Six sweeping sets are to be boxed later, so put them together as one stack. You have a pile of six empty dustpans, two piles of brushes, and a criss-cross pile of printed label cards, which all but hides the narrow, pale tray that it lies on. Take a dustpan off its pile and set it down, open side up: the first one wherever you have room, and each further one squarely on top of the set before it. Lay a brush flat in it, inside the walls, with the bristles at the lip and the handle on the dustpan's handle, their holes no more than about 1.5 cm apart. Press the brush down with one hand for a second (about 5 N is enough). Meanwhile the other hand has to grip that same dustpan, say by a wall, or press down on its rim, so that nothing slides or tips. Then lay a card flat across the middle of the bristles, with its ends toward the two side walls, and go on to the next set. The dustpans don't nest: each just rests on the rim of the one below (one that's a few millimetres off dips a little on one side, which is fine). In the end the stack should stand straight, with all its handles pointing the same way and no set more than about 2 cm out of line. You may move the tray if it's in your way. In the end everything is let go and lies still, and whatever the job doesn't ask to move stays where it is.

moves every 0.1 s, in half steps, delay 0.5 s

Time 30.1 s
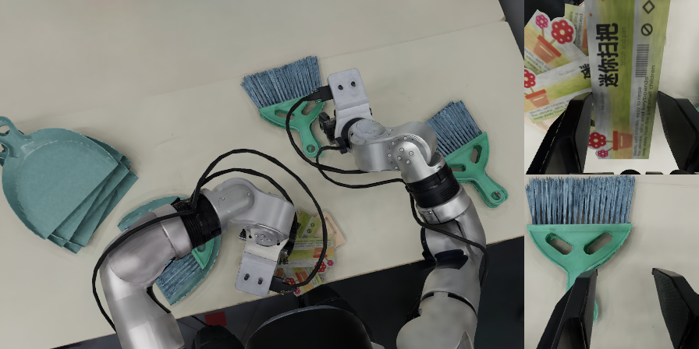C574 R533717341481577561596500529042e569688282 L502722285498600492403500524047e463663270

L431512495498460500500
L431512495498460500500
L431512495498460500500
L431512497498458500500
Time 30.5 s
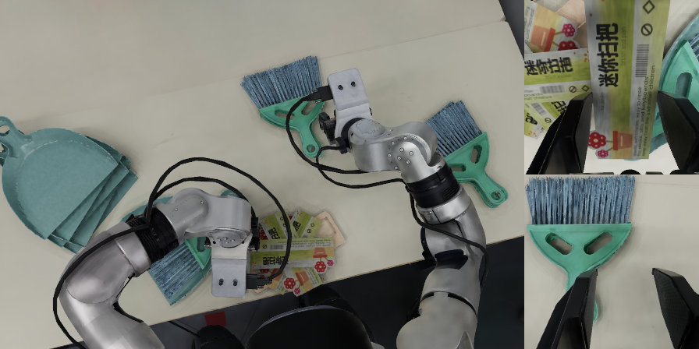C574 R533717341481577561596500529042e569688282 L489723285500600492400500499047e452662264

L429510497498458498500
L427510499500456500500e474508458
L433510498500462500500e479510465
L444508502500468500500
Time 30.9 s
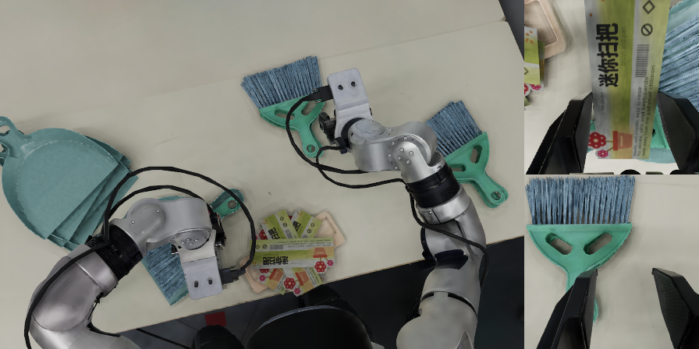C574 R533717341481577561596500529042e569688282 L476724285503600492403500474047e445662256

L466516507502480500500
L485528503500490498500
L496534501
L494532501
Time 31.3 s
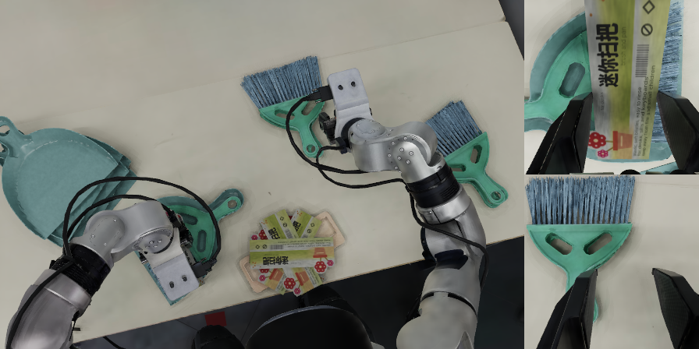C574 R533717341481577561596500529042e569688282 L464726283505600492413501451047e440662250

L492524498
L493518496
L495512497
L495510497
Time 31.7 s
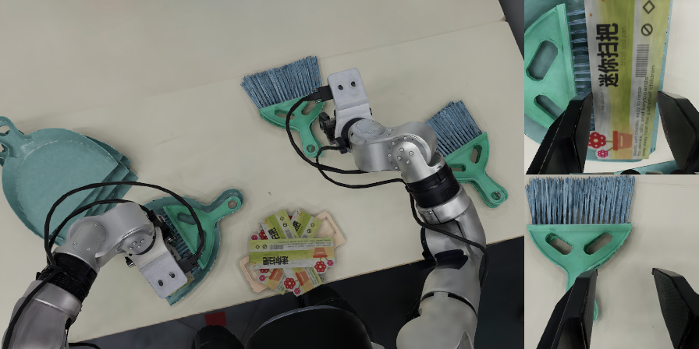C574 R533717341481577561596500529042e569688282 L460729284507600494417502444047e439664247

L495508497
L495508497
L495508495497500503514
L497506497498500502510
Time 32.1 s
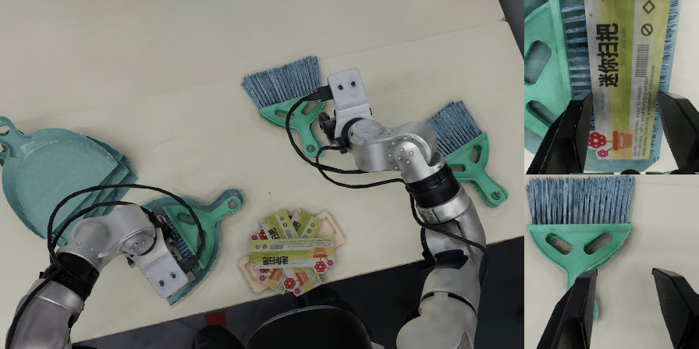C574 R533717341481577561596500529042e569688282 L460731284507600494417503444047e439665248

L497504497500500502506
hold
hold
hold
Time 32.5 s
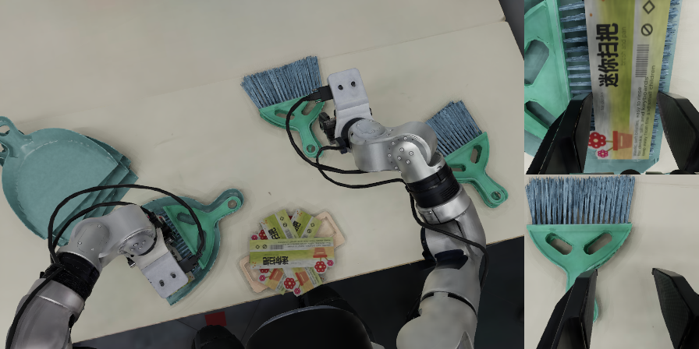C574 R533717341481577561596500529042e569688282 L460732284507600494417502444050e440665248

L500490500
L500480498
L502454500
L506436501
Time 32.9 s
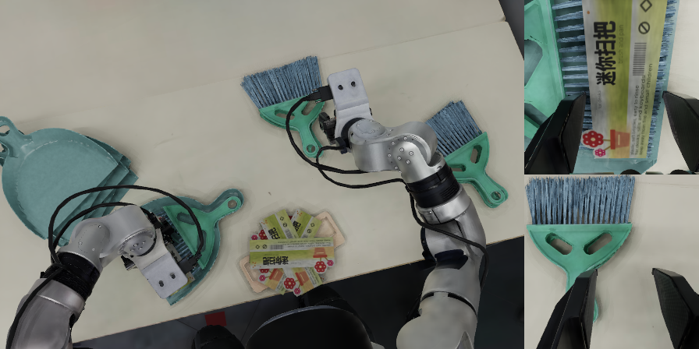C574 R533717341481577561596500529042e569688282 L459732284506600494417501444057e440665248

L508450502
L510476500
L508492502
L505494503
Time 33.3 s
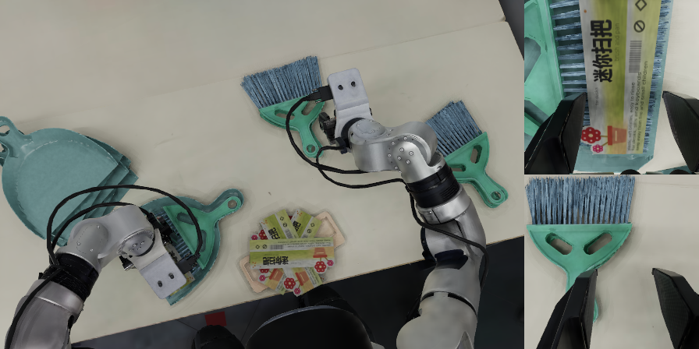C574 R533717341481577561596500529042e569688282 L459729284505600493418500443057e439664247

L505494503
L505494505
L503496505
L502498502
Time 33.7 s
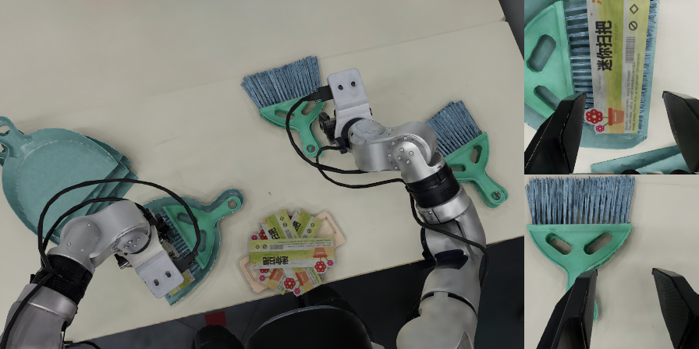C574 R533717341481577561596500529042e569688282 L459724283505600493418500443057e439662246

hold
hold
R475508493 L496496507500486500500
R452518488 L493492515498474500500
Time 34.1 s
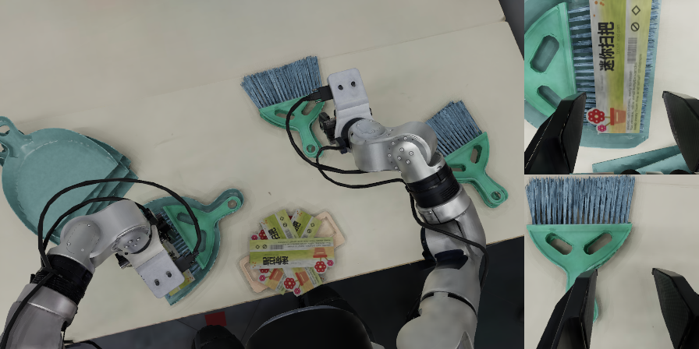C574 R533717341481577561596500529042e569688282 L459723284506600493417501444057e439662246

R432522483 L488488520498462500500
R432524483 L485486523498454500500
R457514491 L484486525498452498494
R484506499 L484488525498450498494
L484488525498450498495
L484488525498450498500
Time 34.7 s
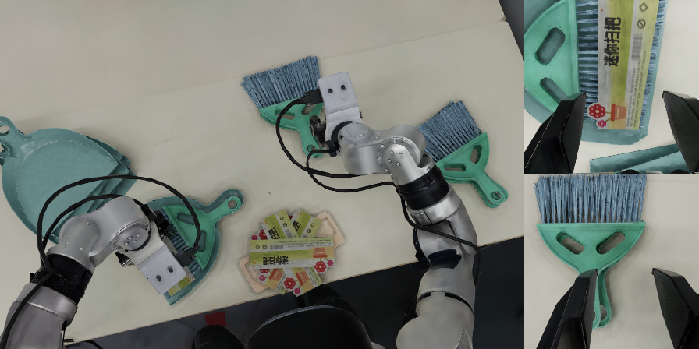C574 R526720339480577561596501530042e566690283 L459722286507600493424501435057e439661246

L484486525498452498500
L484486525498452498500
L484488525498452498500
L484488525501450496500
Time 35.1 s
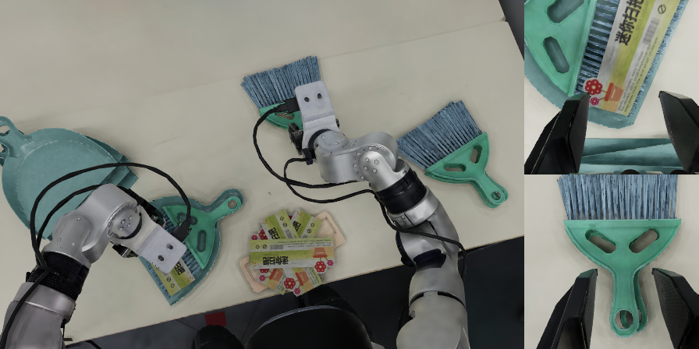C574 R521721338481577561596501529042e562692283 L456720289510599495445501416050e439661247

L484488525501450496494
L484486525501450496494
L484486525501450496495
L484488525501452496500
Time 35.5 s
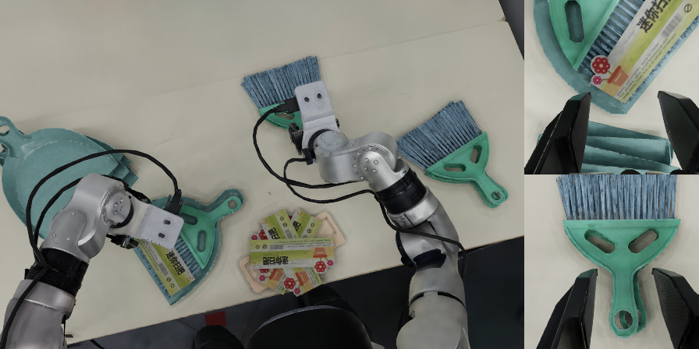C574 R521721338481577561596500529042e562692283 L454718293512599496471500404050e440660248

L484488525501452496500
L484488527501452494500
L484488527503450495500
L484488527503450495500
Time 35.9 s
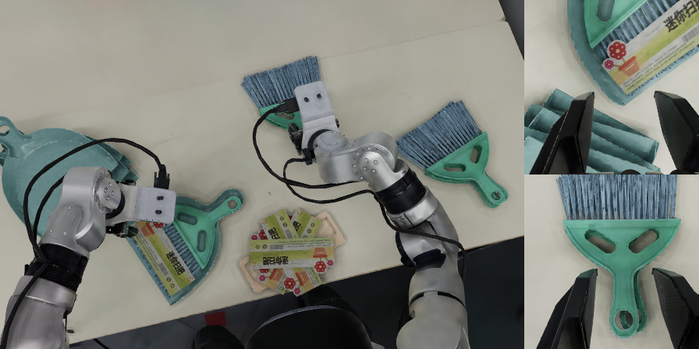C574 R521721338481577561596500529042e562692283 L452716296515599500499500400043e440660249

L482488525503450495494
L482488527503450495494
L482488527505450495495
L482488527505452495500
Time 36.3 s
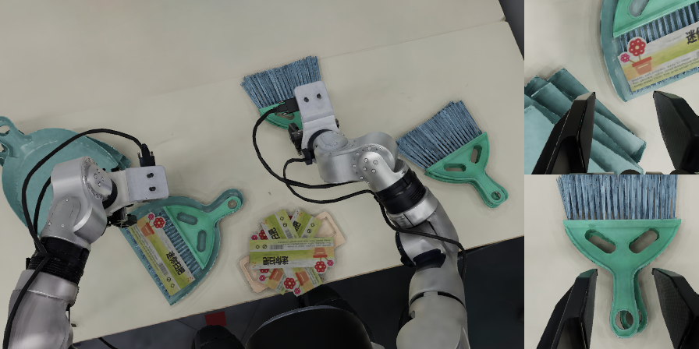C574 R521721338481577561596500529042e562692283 L450715300518598505526500404043e441660251

L482488527507452495500
L482488527507452497500
L482488527507450497500
L480488526507450495500
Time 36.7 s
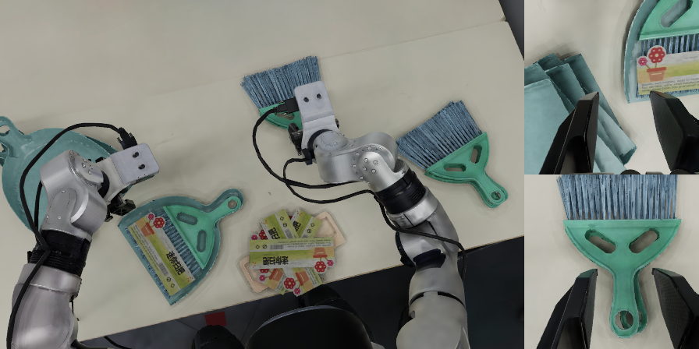C574 R521721338481577561596500529042e562692283 L449713304520597511552499415036e443660253

L478488526509450496494
L478488526509452496494
L480490524507452497495
L479492522507452497500
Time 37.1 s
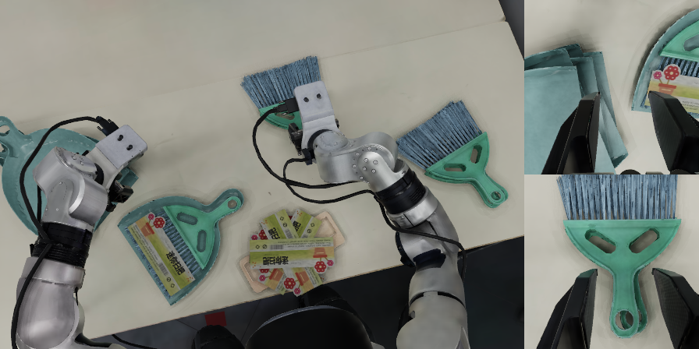C574 R521721338481577561596500529042e562692283 L447712308518596520574500432036e444661255

L477494522509452498500
L477492522511452498500
L479492520510452500500
L479492520510452500500
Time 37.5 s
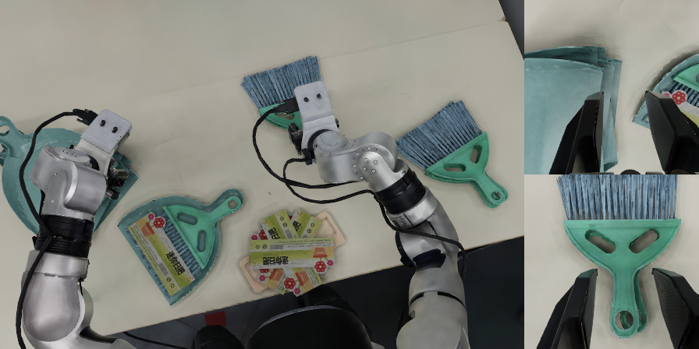C574 R521721338481577561596500529042e562692283 L445710313515594530590500455029e446661257

L480492518510452500500
L480492518510452500500
L480492516510454500500
L482492517512454503500
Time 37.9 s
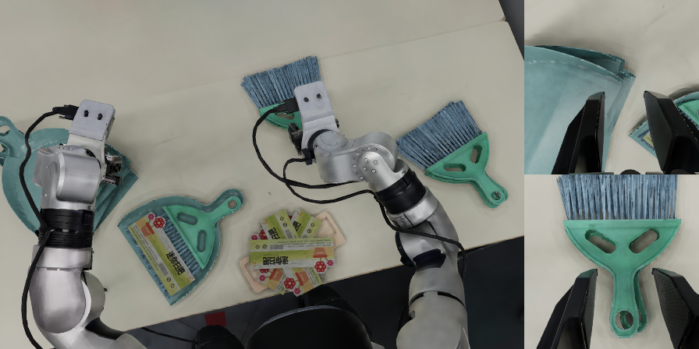C574 R521721338481577561596500529042e562692283 L443709317507592538598500482029e448663260

L480492516511454504500
L484488519514456503500
L482486519513456505500
L482486517515456507500
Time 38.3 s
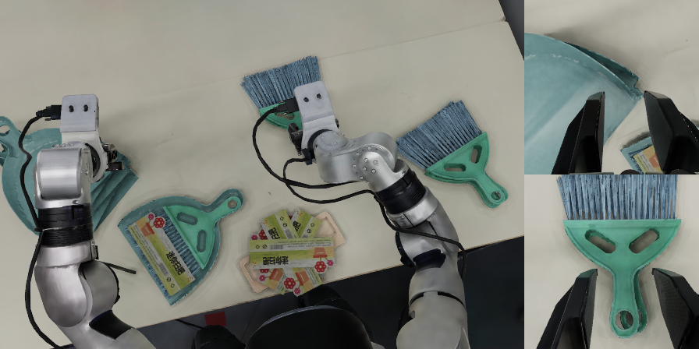C574 R521721338481577561596500529042e562692283 L440708320495589544599500511029e450666262

L484486515514454509500
L484482517516454512500e506524501
L484478517516456512500e509518504
L485480513514456513500
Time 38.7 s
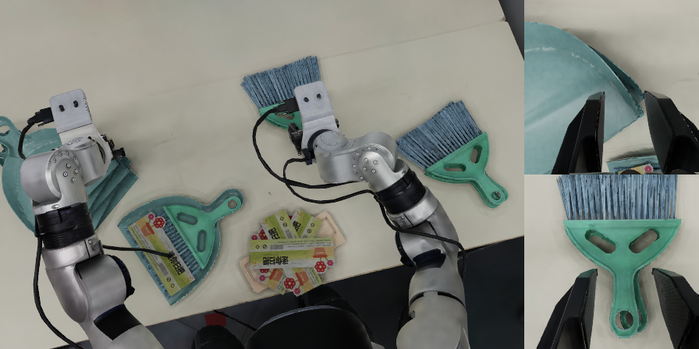C574 R521721338481577561596500529042e562692283 L437708323481587547593500537029e452671264

L489486512511456515500
L487482512513456517500
L484482507510460519500
L485482505511466517500
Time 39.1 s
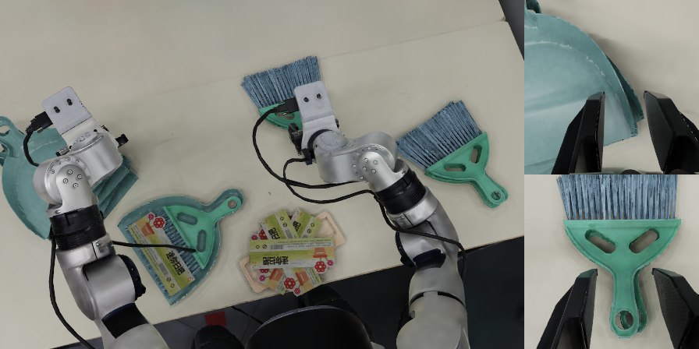C574 R521721338481577561596500529042e562692283 L435707325465582545579500561029e454676265

L489486504507480514500
L493486505504492511500
L493488503500498510500
L498490502500500508500
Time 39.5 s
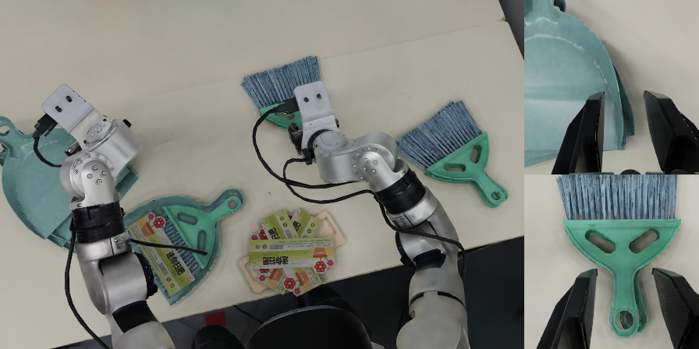C574 R521721338481577561596500529042e562692283 L435707327451578539561500579029e457679266

L499488504502502509500
L499486506502502509500
L499490504501502506500
L500494502
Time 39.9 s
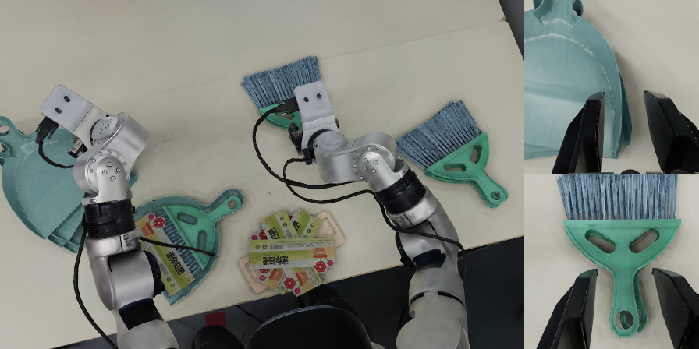C574 R521721338481577561596500529042e562692283 L434707327446576535554499584029e459680267

hold
hold
R502512498498500500500 L502524500
R504524499497502497500 L504548501500504500500
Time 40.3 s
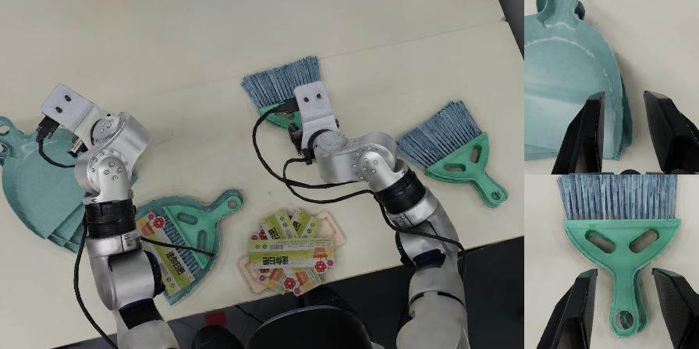C574 R521721338481577561596500529042e562692283 L433706327444574536554500584029e459680267

R504538499 L502556500
R504548499 L500548502
R504542499 L500534502
R504534499 L498530500
R504524499 L497524497
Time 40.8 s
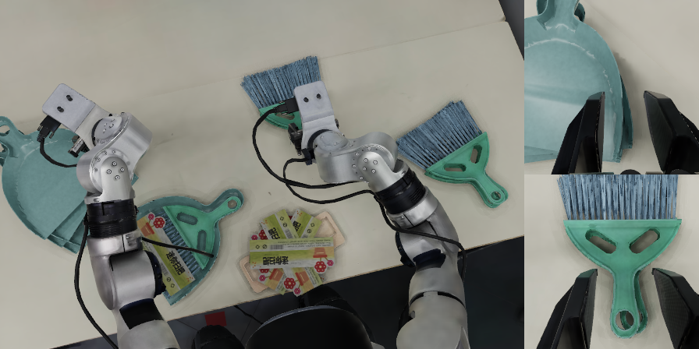C574 R521722338481577561596500530042e562693282 L434709327444574536555501584029e459681267

R502520498 L497518497
R502514498 L497512495
R505510497 L499508496
R505508497498500500467 L499506496500498500471
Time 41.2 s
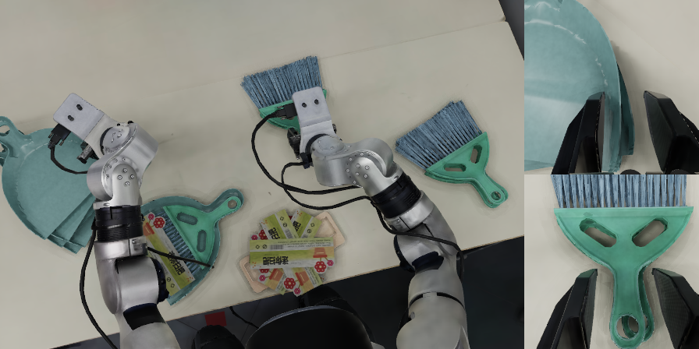C574 R521728338482577561596500529042e561694282 L434716328444574538556500583029e459684266

R505508497498500500467 L498504498500498500471
R502504498500500500480 L498504498500500500485
R504504499500500500485
R502504498500500500485
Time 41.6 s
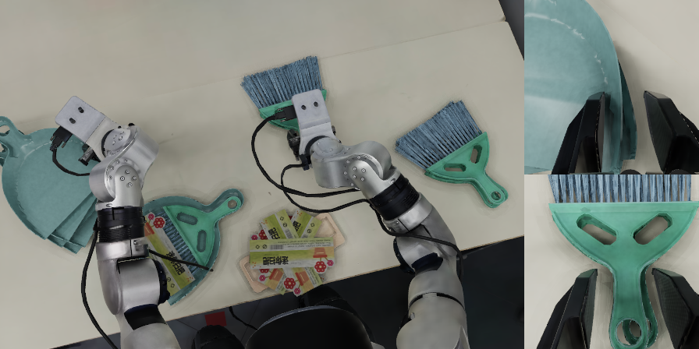C574 R521730338482577561596500529042e561695281 L434717328444574537556500583029e459685265

R502502498498500500485
L500500500
hold
R502466500 L500466500
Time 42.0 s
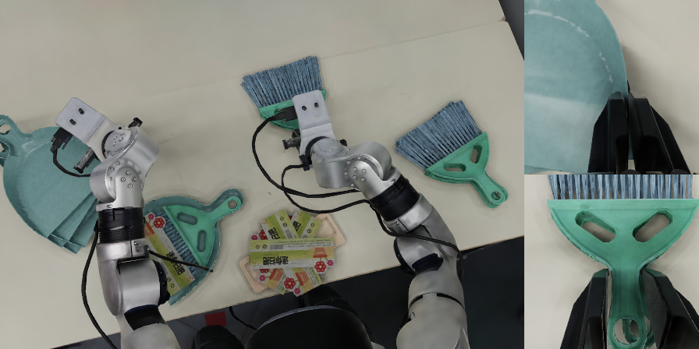C574 R521730338482577561596500529025e562695281 L434718328444574537555500583003e459685265

R502432500 L500432500
R496438499 L500440500
R490458500503498505490 L502466500
R492482500 L502492500
R491486502 L502494502
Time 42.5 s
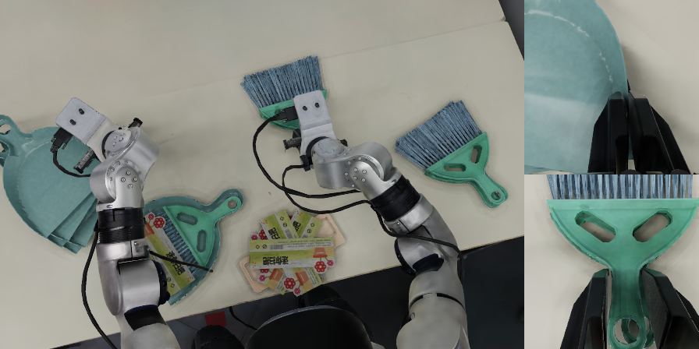C574 R522730337483578560596499528025e562694281 L434717327443574537556501583003e459684265

R491488502 L502496502
R491488504 L502496502
R493490505 L502496502
R495492503
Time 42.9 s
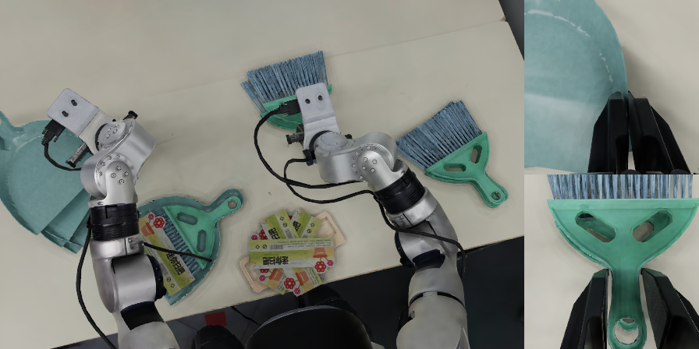C574 R522723337484579560596498528025e561692283 L434710327443574537556501583003e459682266

R498496502
hold
hold
hold
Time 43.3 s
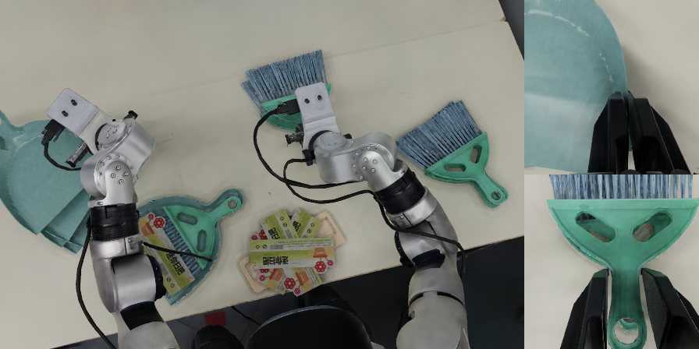C574 R522722337483578560596499529025e561692283 L434709328443574537556501583003e459682266

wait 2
L504500491500512502497
L508500483502524502497
L513498476503538505497
L520494476505544503497
L524492474505548503497
L526490475506550501497
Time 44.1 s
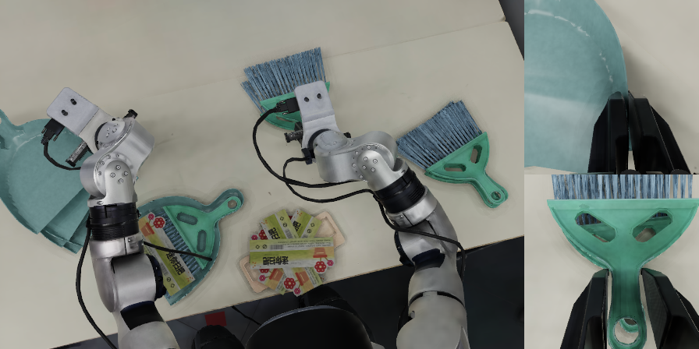C574 R521722338482578561596499529025e561692283 L434709327444574537556501583003e457683265

L530488474506550501497
L531488470506548501497
L533488468504548501497
L534486466504548499497e479506463
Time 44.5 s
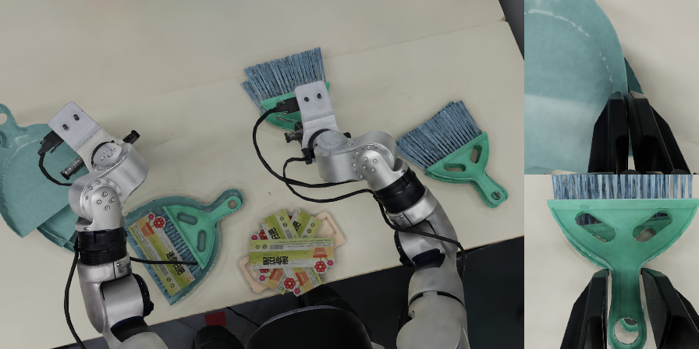C574 R521722338482578561596499529025e561692283 L435710322452572549573502568003e452688258

L535486462502548498497e479502463
L535486461502548498497
L532486456502546500497
L538490455500546498497
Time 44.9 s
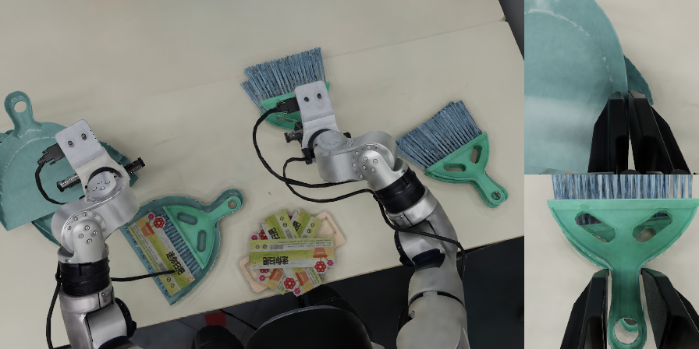C574 R521722338482578561596499529025e561692283 L439709317467570563589501545003e447690250

L539492453500546498497e473480447
L539492451500546498497e473476445
L538498449500544502497
L548502449500546498497
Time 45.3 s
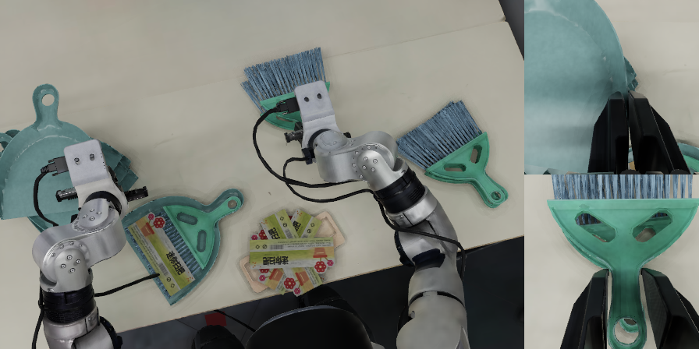C574 R521722338482578561596499529025e561692283 L444706310486570570598501518003e443689243

R493500494500488500490 L541504443500542502497
R486500489502476502490 L537508441500540502497e486478433
R478500481502462500490 L540514439499540504497e486468423
R474500478502456500490 L543518442502542502497
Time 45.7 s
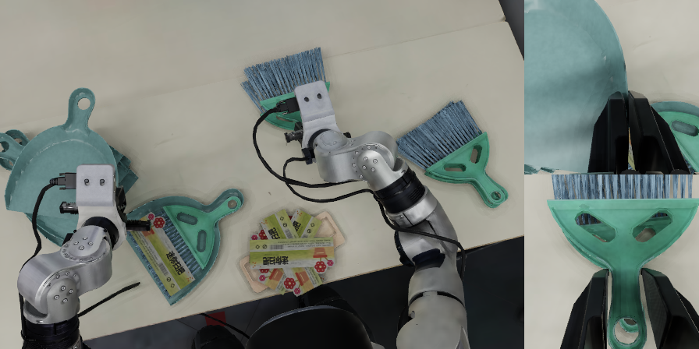C574 R521722338482578561596499529025e562692283 L452705302508570571599499490003e439687235

R481502484500468498490 L536508467504530499497
R483502486502472498490 L526512467503526503497
R479502483502470500490 L527524459501526504497
R485500486502472498490 L526530456499524504497
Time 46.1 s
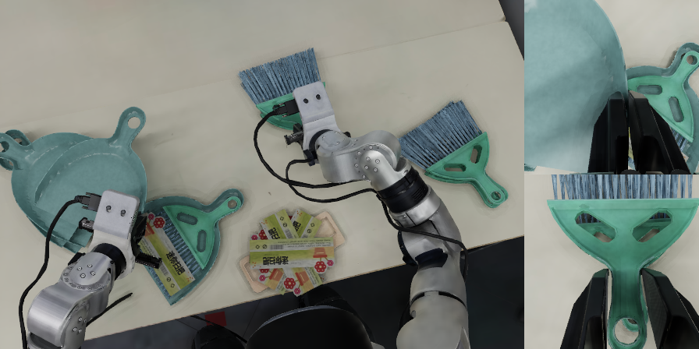C574 R519721336474577558592501539025e563691283 L459708291525572564594499465003e438686227

R483500486502472500490 L529530461501524504497
R481500486500470500490 L531538460501526504497
R483500486502470500490 L535552450497528503497
R477500483502464500490 L533550452499526504497
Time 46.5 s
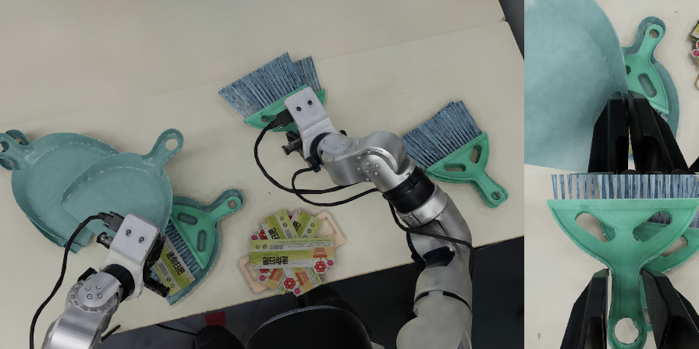C574 R516721333463576553582501557025e565689284 L466712282539572557584497447003e438683218

R474502480502460500490 L532548456499524504497e506482473
R472500480502456500490 L518546471499514504497e501486484
R472502480502454500490 L509544486498506502497
R472502480502454500490 L499538494
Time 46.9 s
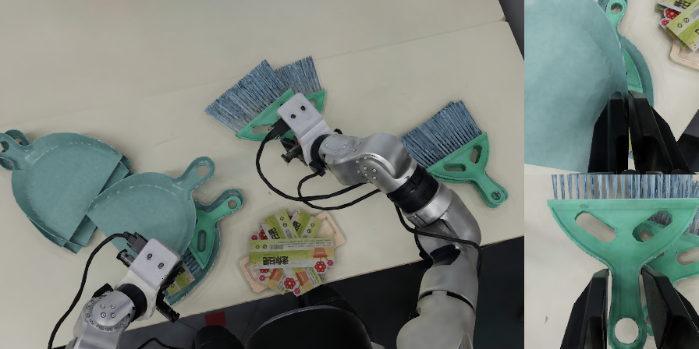C574 R513721331453576545571501571025e567686284 L472718275546573550575498434003e439683211

R474502480500456500490 L495534493
R476502480500456500490 L494524490
R475502482500456500490 L493518492
R475502482500456498490 L493512492
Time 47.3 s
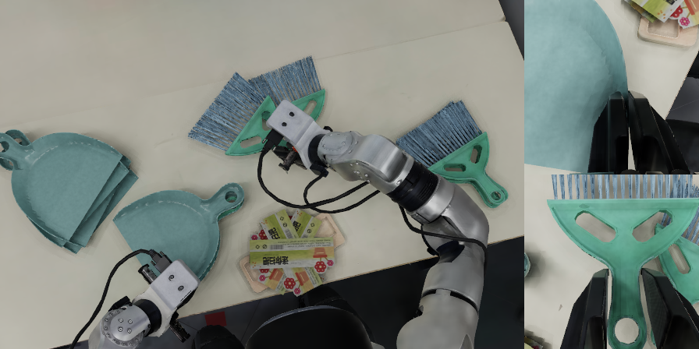C574 R508720327442575532550501587025e568682286 L477725270550574546567500426003e440681207

R473502482500456498490 L493510492
R474502480500456498490 L495508493
R474502480502456500490 L495508493
R474500480502456498490 L495508493e497486497
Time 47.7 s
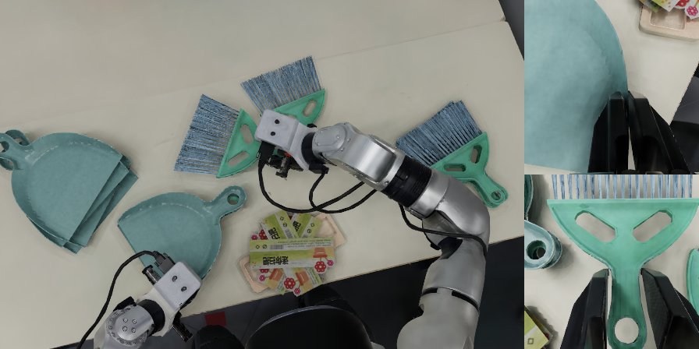C574 R502720323435575514524502597025e566679287 L477729271550574545567500426003e440683208

R474500480502456498490 L495508493e496484499
R474500480501456496490 L497504493
R473500482501456496490 L501502496
R474500480501456496490 L501502496
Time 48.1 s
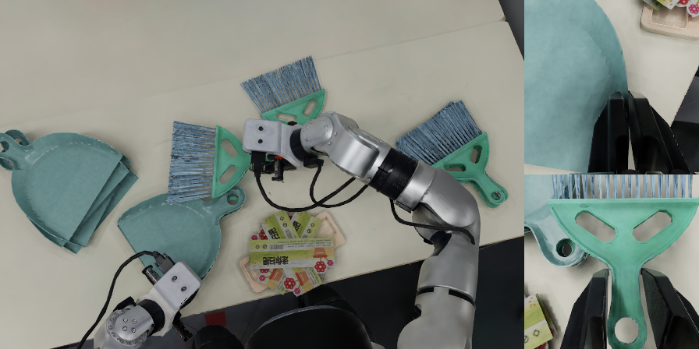C574 R497720318434575496496502600025e561677289 L477729270550574545567500426003e440682208

R476500480503456497490 L499502496
R481500484503464497490 L498502498
R484500488503470497490
R486506489503484497490
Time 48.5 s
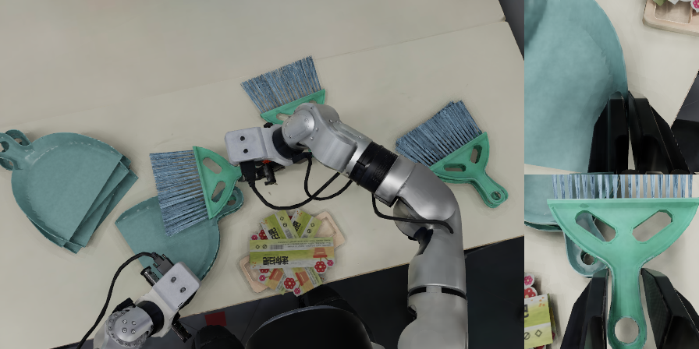C574 R491719313438575477468502595025e553676290 L476730270549574546568501427003e440681208

R485510486502494498490
R487510485
R485510484 Le495488503
R488512487 Le495486503
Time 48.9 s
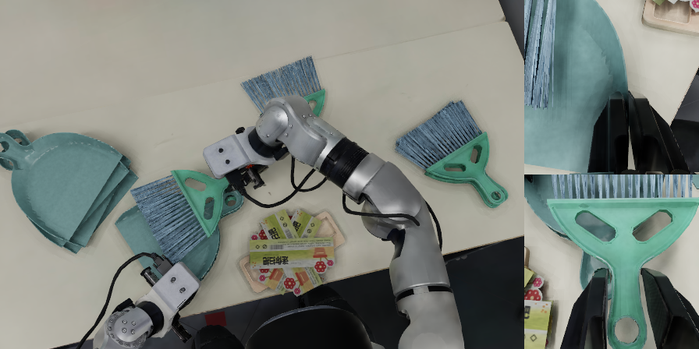C574 R486719309446576464446502584025e544675290 L476730270549574546568500427003e440681207

R490512490
R488512487
R488510487
R492510490
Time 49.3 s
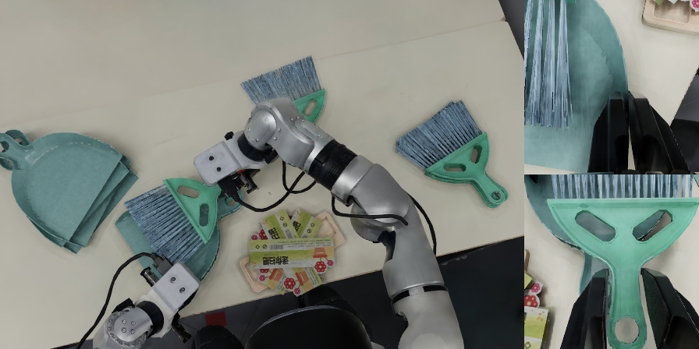C574 R483719306448577463443501582025e541675290 L476730270549574545568500427003e439680208

R495508493
R499506496
R498504498
R500504498
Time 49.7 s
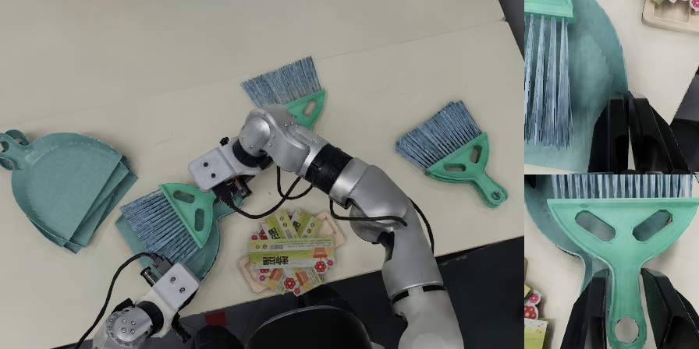C574 R481720305448577464443501582025e541676290 L476730270549574545568500427003e439679208

R500506500
R500504500
hold
hold
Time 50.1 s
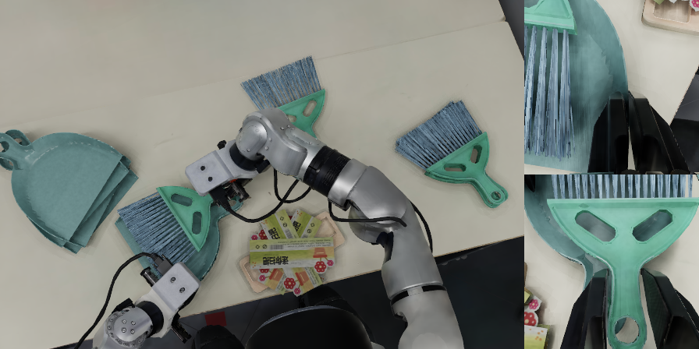C574 R480721304448577464443501582025e540676289 L476730270549574545568500427003e439679208

hold
R502508490 L500500498
R504514480 L500498500
R506518473
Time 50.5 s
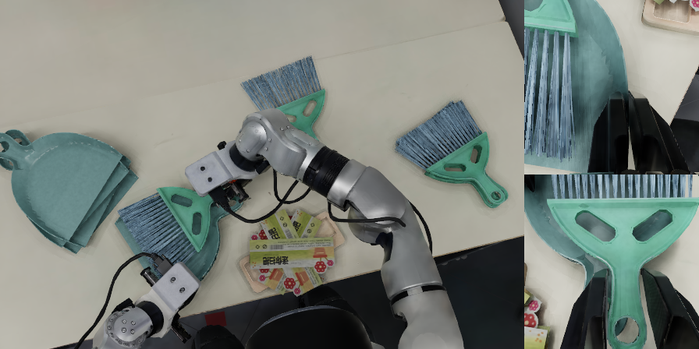C574 R481721304448577463443501582025e541676289 L476730270549574545568500427003e439679208

R504518474498498502490
R504516480
R505516485
R504508493
R499502496
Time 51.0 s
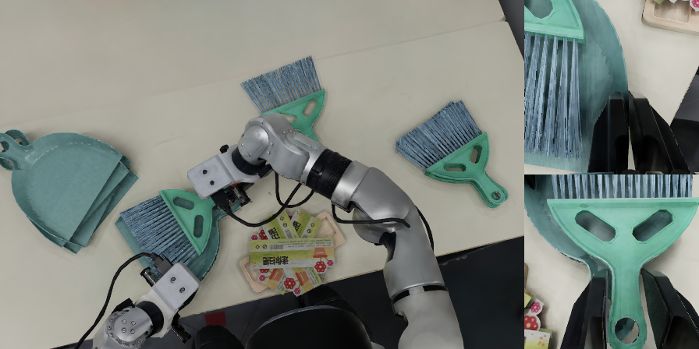C574 R481724302448577464444502583025e542678289 L476730270549574545568500427003e439679208

R498498498502500500514
R498498498500500500508
R498498498500498500506
hold
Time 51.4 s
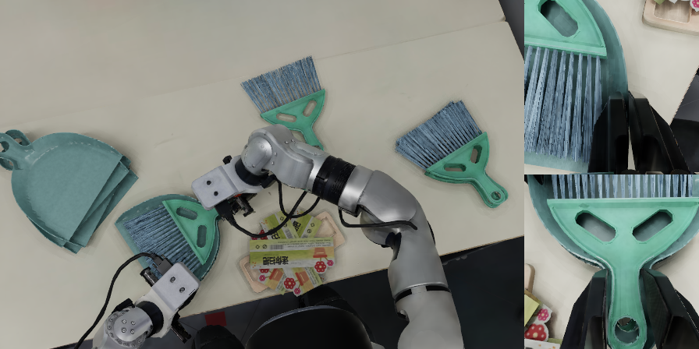C574 R482727299448577462444502583025e545679289 L476730270549574545568499427003e439679208

hold
hold
R498484500
R495470497
